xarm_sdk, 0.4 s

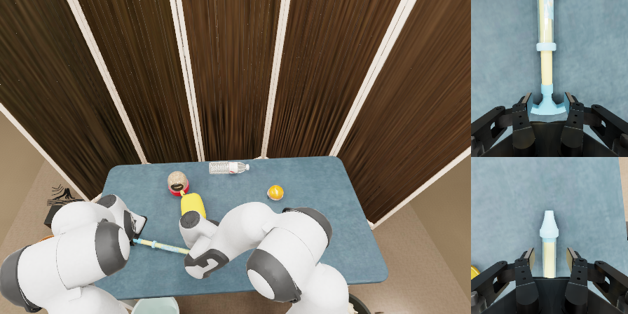R 323 94 62, 0 -1 -100, -97 23 0, 47. L 394 395 63, 0 0 -100, -97 23 0, 47. Camera -42 -45 1160, 63 -2 -77, -2 -100 0
right.set_servo_cartesian([322.6, 94.0, 62.4, 179.9, -0.4, -103.4])
right.set_gripper_position(465)
left.set_servo_cartesian([394.5, 394.8, 63.1, 179.9, -0.3, -103.6])
left.set_gripper_position(465)

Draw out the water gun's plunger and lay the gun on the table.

right.set_servo_cartesian([323.3, 93.2, 37.2, 180.0, 0.1, -103.3])
right.set_gripper_position(439)
left.set_servo_cartesian([396.3, 394.3, 37.4, 180.1, 0.1, -103.5])
left.set_gripper_position(439)
